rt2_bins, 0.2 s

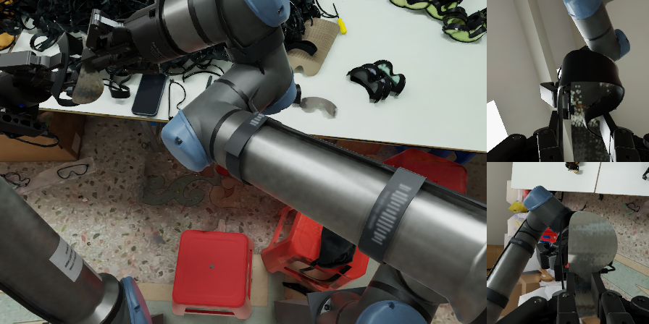R 472 165 396, 16 86 -48, 9 -50 -86, 18. L 477 209 375, -15 -85 50, 15 -52 -84, 40. Camera 98 -20 776, 41 -10 -91, -10 -99 6

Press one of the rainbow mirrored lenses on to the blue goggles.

0 128 129 128 128 128 128 255 128 128 128 128 128 128 253
